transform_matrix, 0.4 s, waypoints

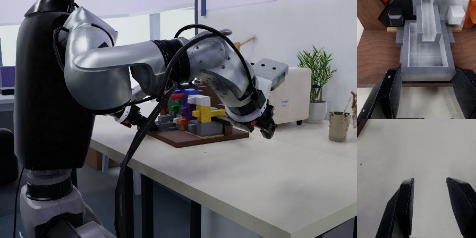R 235 -301 98, 74 34 -59, 26 -94 -22, 34. L 268 133 23, 86 -8 -51, -9 -100 0, 48. Camera -232 -733 236, 55 81 -19, 83 -56 0
right matrix: 0.626 0.258 0.736 0.235 -0.013 -0.940 0.340 -0.301 0.780 -0.222 -0.585 0.098; gripper: 0.034
left matrix: 0.510 -0.090 0.855 0.268 -0.043 -0.996 -0.079 0.133 0.859 0.004 -0.512 0.023; gripper: 0.048

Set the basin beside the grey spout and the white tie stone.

right matrix: 0.626 0.257 0.736 0.235 -0.014 -0.940 0.341 -0.301 0.780 -0.224 -0.585 0.098
left matrix: 0.516 -0.091 0.851 0.267 -0.049 -0.996 -0.077 0.133 0.855 -0.002 -0.519 0.022; gripper: 0.067
